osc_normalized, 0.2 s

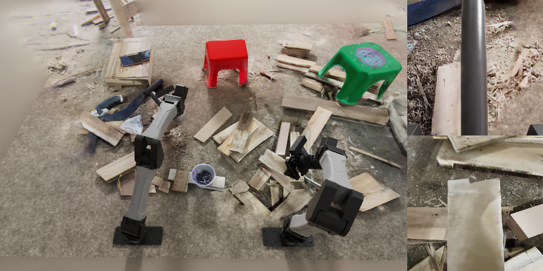R 265 -346 81, 38 54 -75, 78 -63 -5, 61. L 567 207 73, 53 42 -74, 61 -79 -1, 29. Camera -154 13 986, 55 2 -83, 1 -100 -2

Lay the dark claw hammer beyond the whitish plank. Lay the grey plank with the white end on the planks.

[0.022, 0.030, -0.003, 0.001, 0.009, -0.047, -0.33, -0.037, -0.029, 0.016, 0.000, 0.000, 0.000, 0.73]
